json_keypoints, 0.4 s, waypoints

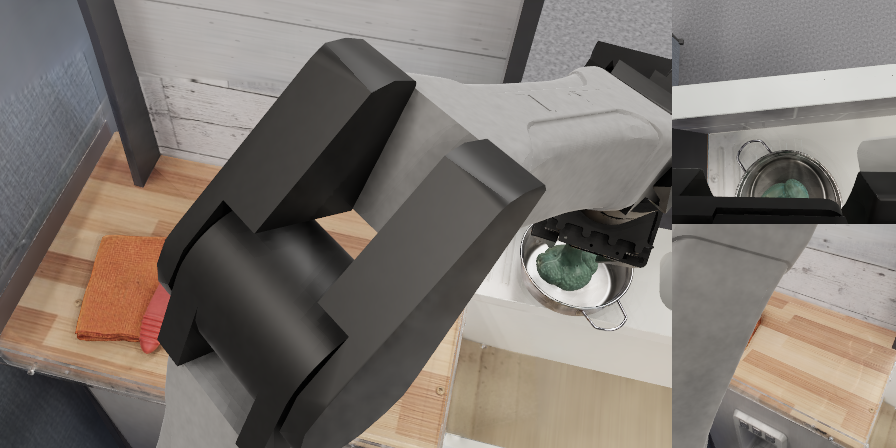R 387 -246 51, 52 -5 -85, -11 -99 -1, 39. Camera -12 -128 603, 55 14 -82, 25 -97 0
{"arm": {"points": [323.8, -240.4, 152.8, 390.0, -216.6, 51.1, 383.2, -275.7, 50.3]}}

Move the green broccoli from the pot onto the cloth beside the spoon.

{"arm": {"points": [323.8, -240.4, 152.8, 387.8, -236.3, 50.9, 385.5, -256.1, 50.6]}}
